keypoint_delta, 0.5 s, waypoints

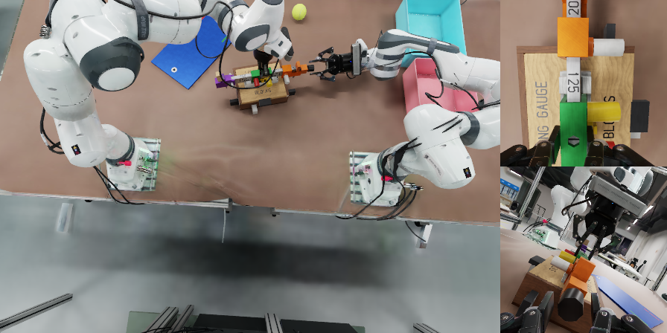R 265 925 631, -98 -2 -18, -15 -46 88, 42. L 50 903 591, -1 100 0, 19 0 -98, 28. Camera 1035, 0 98 22, 100 0 0

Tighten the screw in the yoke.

R499500500494481536507519463 L500500500494500528505500472
